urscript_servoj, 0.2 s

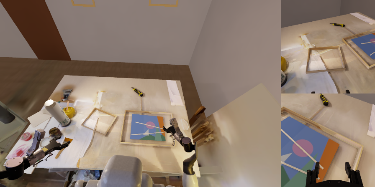R joints 1 35 18 -122 8 60 45, 477 -283 117, 79 34 -51, 46 -88 13, 59. L joints 79 42 -111 -122 -66 51 -58, 256 435 265, 77 -30 -57, -37 -93 -1, 71. Camera -44 -60 1093, 66 2 -75, 5 -100 2
servoj([0.0257, 0.6024, 0.3068, -2.1342, 0.1360, 1.0385, 0.7831]) # right
rq_move(43) # right
servoj([1.3871, 0.7286, -1.9290, -2.1370, -1.1448, 0.8954, -1.0121]) # left
rq_move(0) # left

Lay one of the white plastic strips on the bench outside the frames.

servoj([0.1889, 0.7529, 0.1153, -2.0709, 0.1257, 1.1223, 0.8464]) # right
rq_move(71) # right
